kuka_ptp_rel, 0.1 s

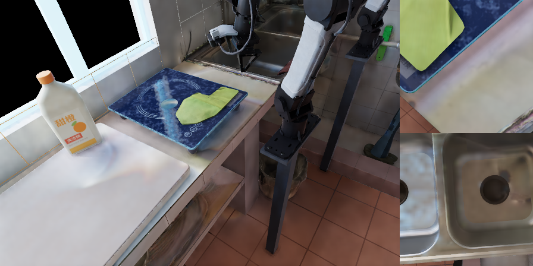R joints -14 77 99 -85 -7 -12, 271 -358 314, 47 1 -88, 0 -100 -1, 98. L joints -21 76 65 -71 -8 -76, 232 244 154, 17 8 -98, 81 -58 9, 97. Camera -201 847 542, 54 -50 -68, -75 -66 -12

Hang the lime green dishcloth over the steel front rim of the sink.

L: PTP_REL {A1 3.72, A2 1.24, A3 -1.18, A4 1.70, A5 1.37, A6 -3.16}
L: GRIP(98.2)
